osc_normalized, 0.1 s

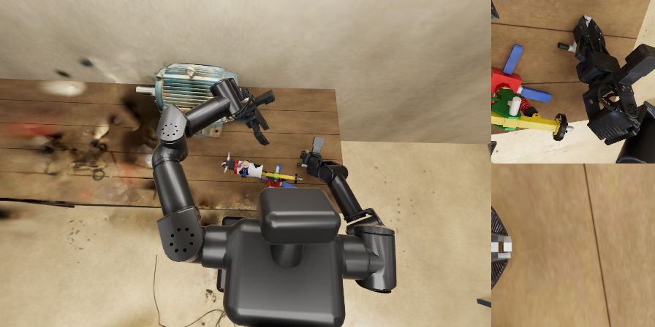R 483 -232 18, 53 -8 -84, -14 -99 1, 21. L 450 14 266, -38 -59 -72, -89 1 46, 103. Camera 50 92 1179, 29 2 -96, 8 -100 0

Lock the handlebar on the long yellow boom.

[-0.007, -0.004, 0.052, -0.014, 0.003, 0.008, 1.00, 0.000, 0.000, 0.000, 0.000, 0.000, 0.000, -1.00]
